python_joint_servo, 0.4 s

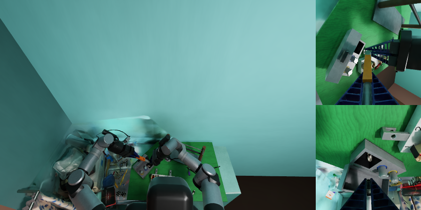R joints -73 -23 47 -67 -79 72 48, 434 92 149, 0 46 -89, -100 -1 0, 9. L joints -63 66 -48 -69 125 78 79, 434 175 230, 1 -70 -71, 0 -71 70, 14. Camera -65 0 1267, 71 3 -71, 2 -100 -2
right.servo_j([-1.272, -0.401, 0.824, -1.168, -1.384, 1.263, 0.838])
right.gripper.move(0.009)
left.servo_j([-1.102, 1.155, -0.842, -1.205, 2.184, 1.370, 1.386])
left.gripper.move(0.014)

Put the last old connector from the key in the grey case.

right.servo_j([-1.368, -0.286, 0.893, -0.963, -1.354, 1.310, 0.753])
right.gripper.move(0.000)
left.gripper.move(0.000)
